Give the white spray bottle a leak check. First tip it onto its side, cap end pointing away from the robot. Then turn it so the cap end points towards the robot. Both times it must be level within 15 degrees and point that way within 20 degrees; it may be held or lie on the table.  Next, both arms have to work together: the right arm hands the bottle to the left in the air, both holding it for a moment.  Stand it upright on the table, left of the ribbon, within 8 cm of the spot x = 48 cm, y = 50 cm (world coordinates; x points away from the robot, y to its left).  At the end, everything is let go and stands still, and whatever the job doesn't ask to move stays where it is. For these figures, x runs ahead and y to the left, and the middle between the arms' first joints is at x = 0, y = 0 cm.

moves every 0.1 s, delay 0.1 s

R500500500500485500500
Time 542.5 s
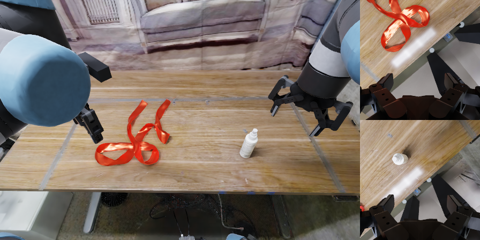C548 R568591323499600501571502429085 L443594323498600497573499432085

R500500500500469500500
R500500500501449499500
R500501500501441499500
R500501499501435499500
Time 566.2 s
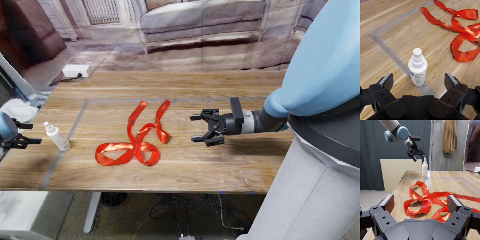C548 R508627353401514502502500600085 L373633356551571548569500428085

L499496501
L500497500
L500497500
L500498500
hold
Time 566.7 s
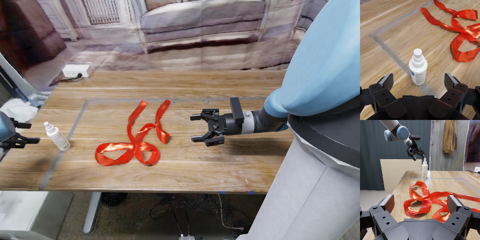C548 R508627353401514502502500600085 L373632355551571549569500428085

hold
hold
hold
hold
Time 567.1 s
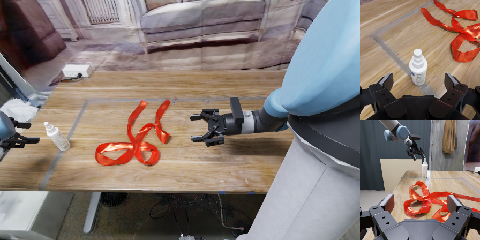C548 R508627353401514502502500600085 L372632355551571549569500428085

hold
hold
hold
hold
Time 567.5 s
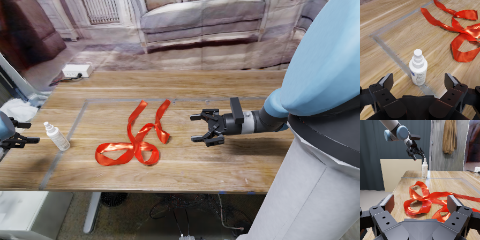C548 R508627353401514502502500600085 L372632355551571549569500428085

hold
hold
hold
hold
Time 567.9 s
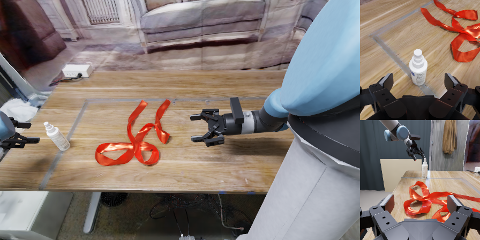C548 R508627353401514502502500600085 L372632355551571549569500428085

done
